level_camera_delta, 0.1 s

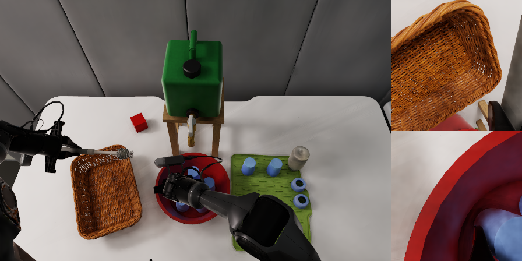R -72 852 338, -5 91 41, 99 -1 15, 42. L -375 732 400, 42 87 27, 8 -34 94, 14. Camera 896, -2 84 54, 100 2 0

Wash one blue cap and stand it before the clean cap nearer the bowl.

R496498504501500501458 L500500500500500500486
